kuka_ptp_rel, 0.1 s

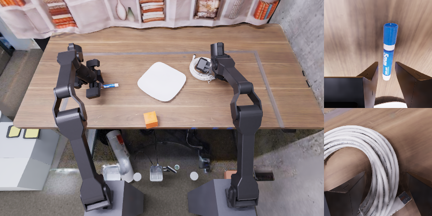R joints 3 141 116 -31 12 27, 603 -255 21, 55 -18 -82, -44 -89 -10, 54. L joints 14 141 128 -68 19 -82, 513 320 47, 22 -28 -93, 97 10 20, 23. Camera -23 29 775, 48 -1 -88, -1 -100 0

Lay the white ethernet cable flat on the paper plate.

R: GRIP(20.9)
L: GRIP(23.0)
